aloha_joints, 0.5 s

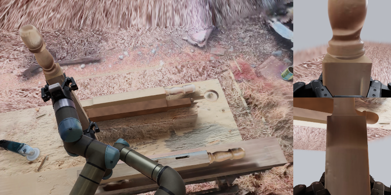R joints 135 -34 56 -186 -119 8, 685 311 297, 94 26 -24, -26 96 0, 68. L joints 56 -88 80 -158 -42 170, 685 314 701, 95 26 -16, 26 -96 1, 68. Camera 0 -1 1483, 55 -4 -83, -16 -99 -5
[0.982, -1.533, 1.396, -2.758, -0.728, 2.959, 0.77, 2.350, -0.601, 0.981, -3.255, -2.076, 0.140, 0.77]

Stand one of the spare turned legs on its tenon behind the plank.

[0.981, -1.526, 1.401, -2.757, -0.727, 2.960, 0.31, 2.348, -0.593, 0.987, -3.271, -2.073, 0.139, 0.32]
